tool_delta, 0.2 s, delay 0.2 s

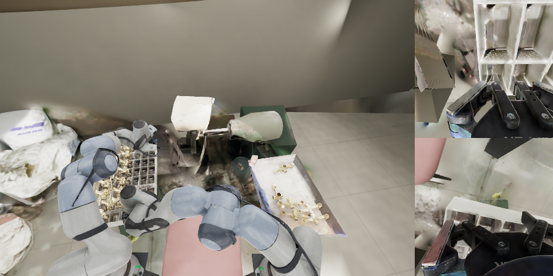R -383 1112 324, -13 99 -4, -89 -13 -44, 88. L -425 1121 849, -8 97 24, -99 -4 -16, 24. Camera 1672, 1 77 64, 100 -1 0

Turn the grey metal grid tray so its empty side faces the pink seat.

R497530484493498504500 L494466492505497499499
